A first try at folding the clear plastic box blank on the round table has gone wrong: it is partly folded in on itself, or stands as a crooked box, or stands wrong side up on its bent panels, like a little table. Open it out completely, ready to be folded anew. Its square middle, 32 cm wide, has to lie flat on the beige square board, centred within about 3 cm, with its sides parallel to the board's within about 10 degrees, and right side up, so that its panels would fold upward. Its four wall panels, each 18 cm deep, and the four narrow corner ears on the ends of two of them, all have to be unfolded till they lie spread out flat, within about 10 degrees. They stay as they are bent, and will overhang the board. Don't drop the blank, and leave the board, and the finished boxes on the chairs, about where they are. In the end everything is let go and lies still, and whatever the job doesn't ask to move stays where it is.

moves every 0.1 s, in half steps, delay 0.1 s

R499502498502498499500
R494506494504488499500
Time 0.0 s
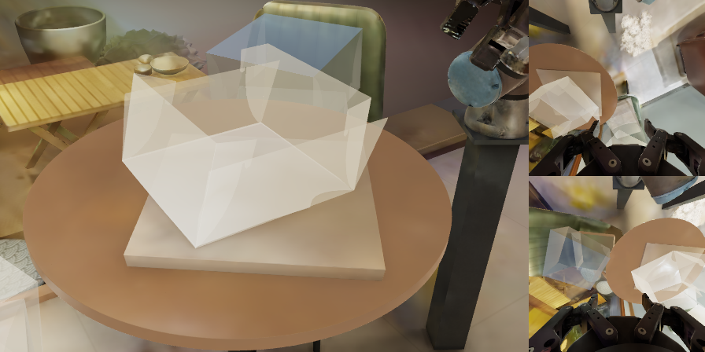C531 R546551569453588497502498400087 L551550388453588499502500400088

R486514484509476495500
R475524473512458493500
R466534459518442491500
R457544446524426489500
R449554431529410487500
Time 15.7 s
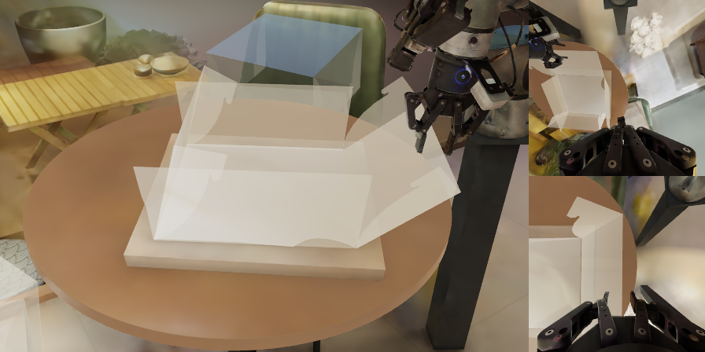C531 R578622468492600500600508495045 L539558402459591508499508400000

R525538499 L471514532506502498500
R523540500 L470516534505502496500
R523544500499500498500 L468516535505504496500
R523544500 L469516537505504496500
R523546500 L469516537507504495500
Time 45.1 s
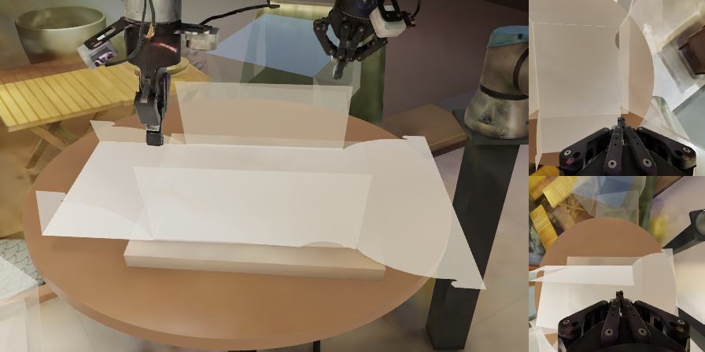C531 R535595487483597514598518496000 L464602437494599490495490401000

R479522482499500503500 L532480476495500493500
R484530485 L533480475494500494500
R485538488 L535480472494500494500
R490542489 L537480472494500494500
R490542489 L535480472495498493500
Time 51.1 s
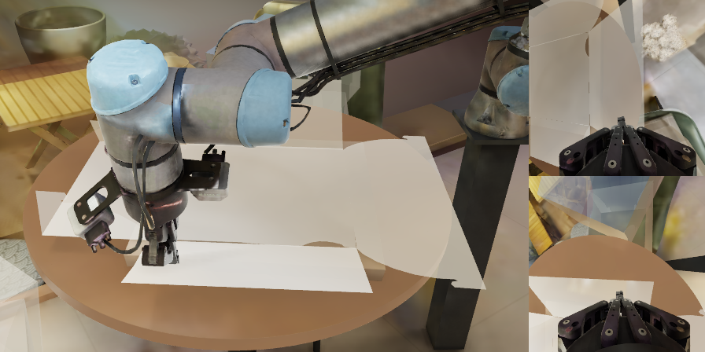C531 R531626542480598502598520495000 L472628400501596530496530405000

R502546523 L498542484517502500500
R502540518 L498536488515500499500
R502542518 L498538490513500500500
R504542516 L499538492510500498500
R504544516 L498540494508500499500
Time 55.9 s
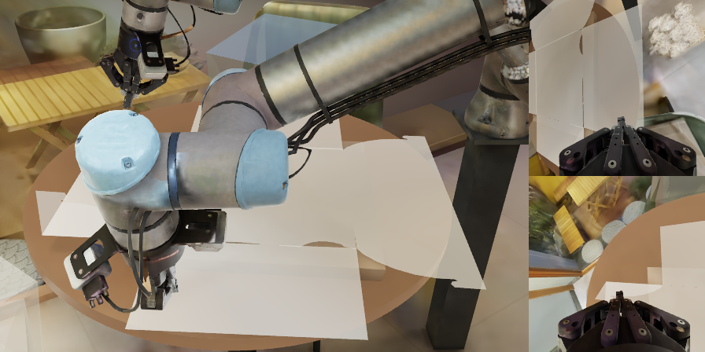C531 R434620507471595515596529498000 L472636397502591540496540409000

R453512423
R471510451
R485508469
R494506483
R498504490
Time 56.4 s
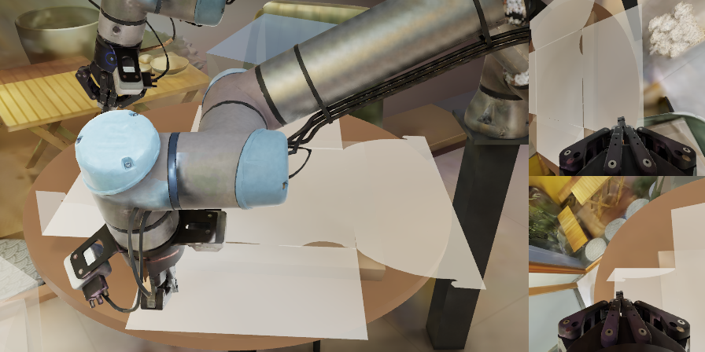C531 R429621498470594516595531497000 L472636397502591540496540409000

R500504494
R501504497
hold
hold
hold
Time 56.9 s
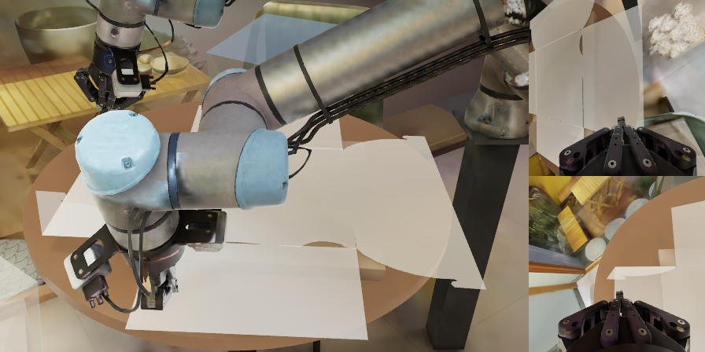C531 R429621497470594516595531497000 L472636397502591540496540409000

L480494516494502502500
L429478556476502511500
L365452613458500524500
L314418674444496540500
R498496501 L339426654454494536500
R498496501 L340408673457492541500
R498496501 L373414653469492537500
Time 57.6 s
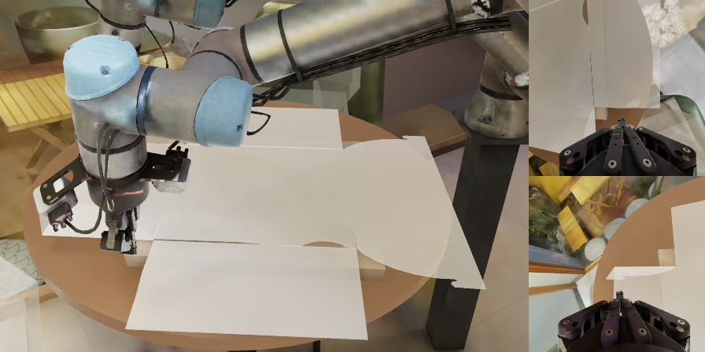C531 R429622497470594516595530497000 L451628415489598519493518402000

R498496501 L408432616479494529500
R498496501 L441454579486496520500
L470474545493498511500
L485486523496498506500
L492492514
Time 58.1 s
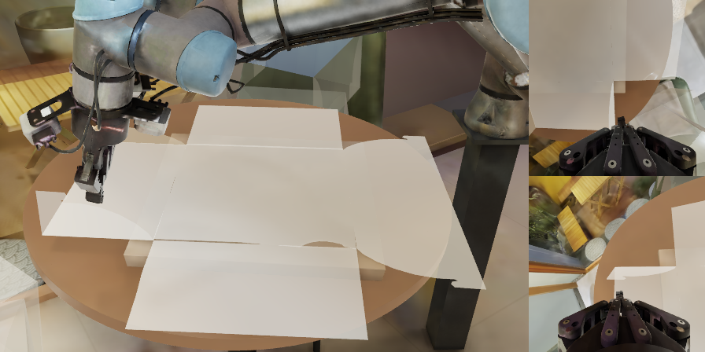C531 R429621497470594516595531497000 L441620428477597510494508401000

L496496508
L498498505
hold
hold
hold
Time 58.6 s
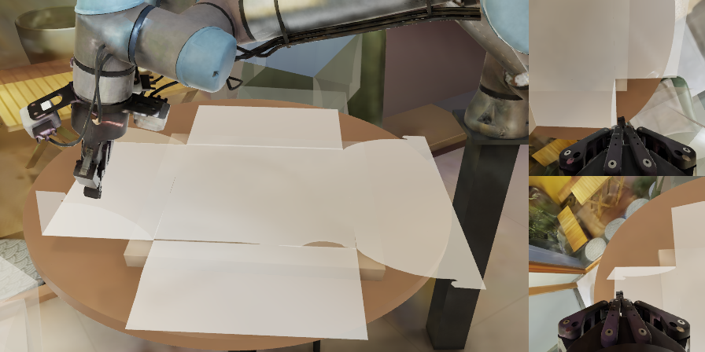C531 R429621497470594516595531497000 L440620429476597509494508400000

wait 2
L492498507498500501500
L484494514497500503500
L477490523493500505500
L472488529492500507500
L469488532492498507500
L469488532492498507500
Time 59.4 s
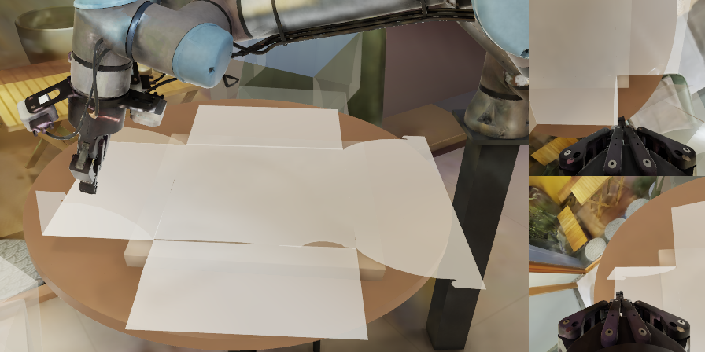C531 R429621497470594516595531497000 L437619432474596507494505400000

L468486535492498507500
L468486535492498507500
L474490529491500505500
R497506499498498501500 L474492529491500505500
R495512498494498502500 L474494529492500507500
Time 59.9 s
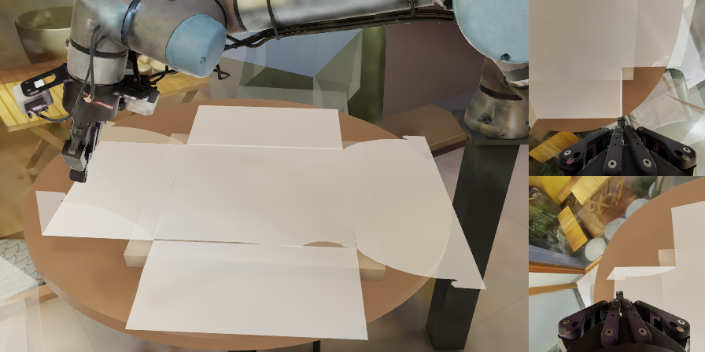C531 R429621497470594516595531497000 L432617437470595502495501400000

R492518496492498503500 L470494530490498508500
R489524498490498502500 L469494532490498508500
R489526498488498502500 L466494534490498508500
R489528498488498502500 L466494536490498508500
R489532498487498500500 L466494536490498508500
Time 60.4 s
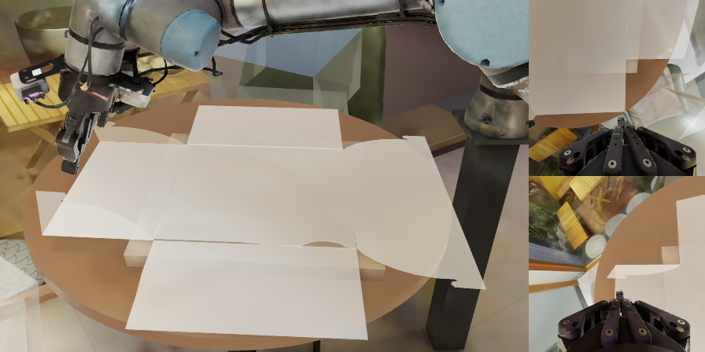C531 R427624497469594511595532497000 L428616442466594497495496400000

R491530499490498502500 L474494529492498507500
R493530509494498500500 L480506522493498505500
R496532518 L485516518
R499536526 L488528515
R501538532 L488534513
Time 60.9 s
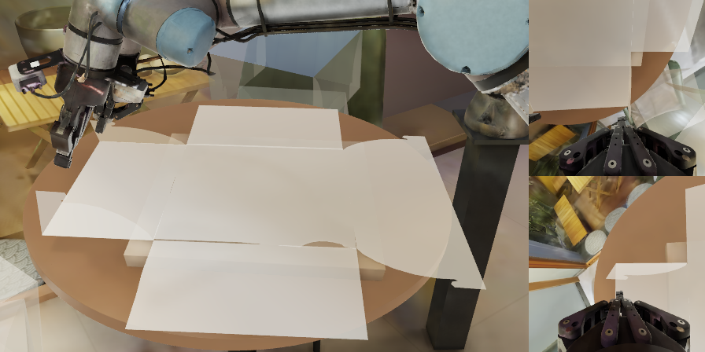C531 R426627498468594507595532496000 L424617445464593494496492400000

R500540536 L488536513499500503500
R500540536 L490536512
R499526539 L491536505
R498512541 L495538498
R497502544 L497538492
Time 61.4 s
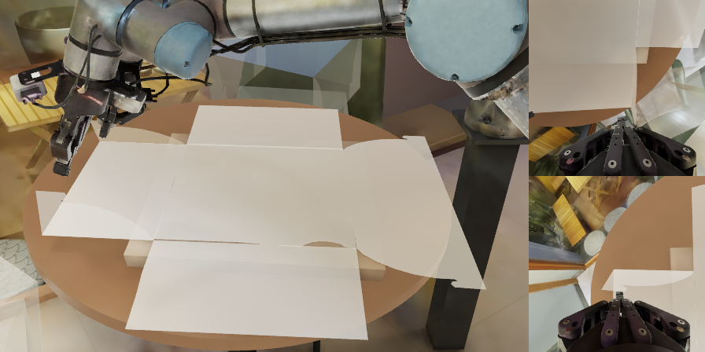C531 R426632503468595507595532496000 L423622447463593493496492400000

R496490546 L498538488
R494484547 L498538484
R494482547 L499538479
R494482547 L499538479
R495484540 L500532483
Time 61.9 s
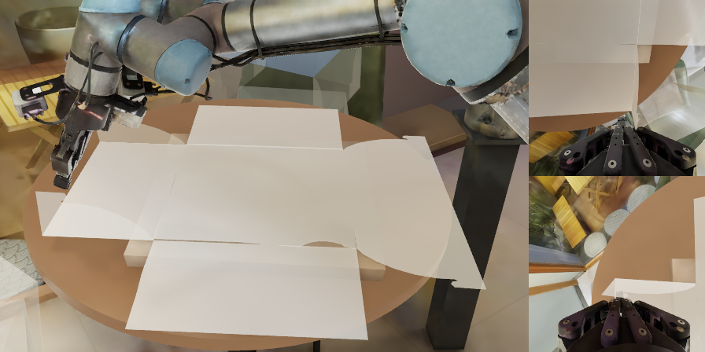C531 R425631510468595507595532496000 L422627445463593493496491400000

R497490537501500497500 L497524475
R495496534 L495516468
R495502534 L494510460497500499500
R493502532 L492506454
R493506534501500497500 L490504450
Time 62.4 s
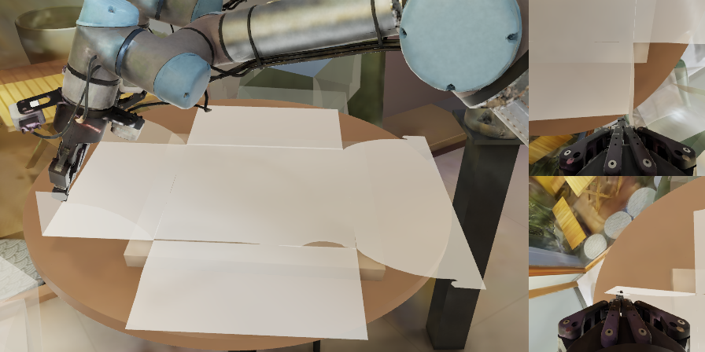C531 R425629515469595507595531497000 L422630441463593493496491400000

R493508534 L490502448
R493510534 L490502448
R495512532503500497500 L489502451497500499500
R495520532 L490508455
R496524531 L491516457
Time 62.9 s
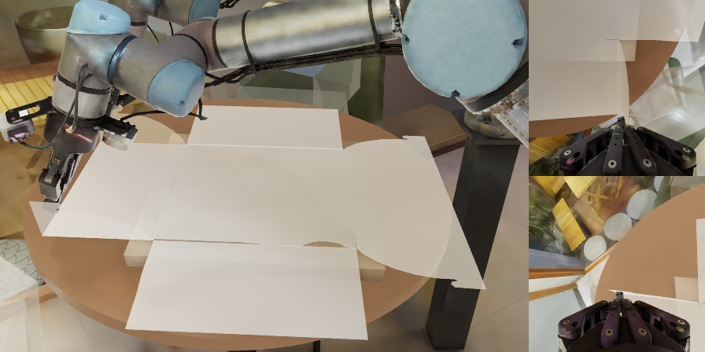C531 R424630519470595508595531497000 L420631434463593492496490401000

R497530533 L493524458
R497534533 L494528460498498501500
R498538535 L494530460
R497538533 L495532462
R498538530501502497500 L496532461
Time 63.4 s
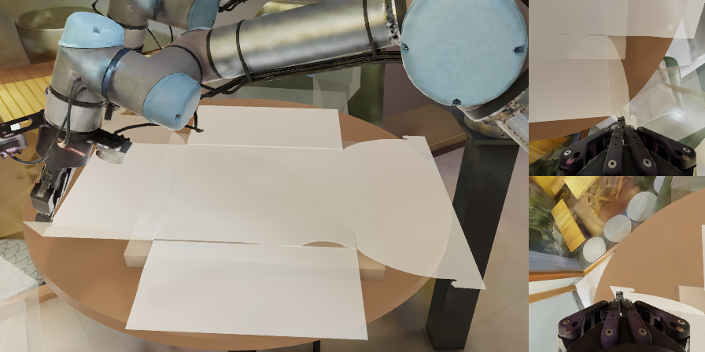C531 R424634524470595509595530497000 L419634428463593491497489401000

R500538530 L497534463
R500540528 L497536463497500499500
R500538528 L498536465
R501538527 L498534467
R501536525 L499532468
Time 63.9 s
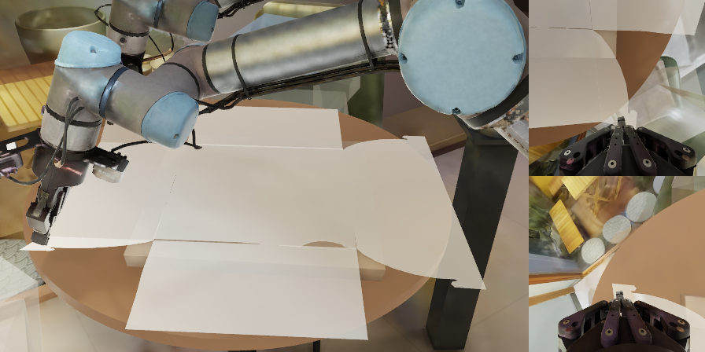C531 R423638528471595509595530496000 L418639423463593491497489401000

R501532521 L500528472
R500528517 L500524477
R501526515 L501520480
R502520516 L501516478
R502516518 L501510478
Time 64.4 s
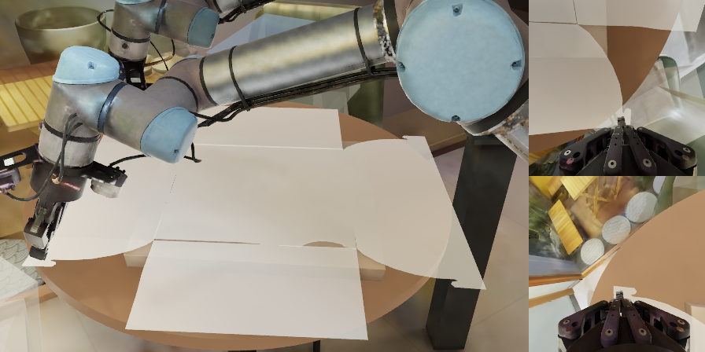C531 R423642531471595510595530496000 L418642420463593490497488401000

R502512516 L499506481
R500496513 L499492485
R501482508 L501480491
R499470504 L500468494
R499458503 L501456496
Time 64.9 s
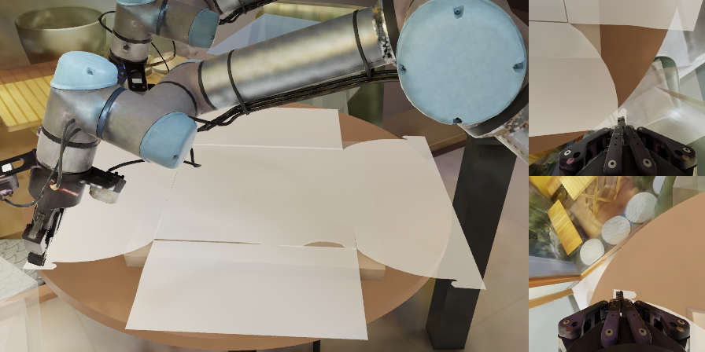C531 R424642533471595510596529496000 L418643418464593490496488401000

R499460503 L499456496
R499472503 L499466496
R499482503 L499476498
R499490503 L499484498
R498494501 L499488498
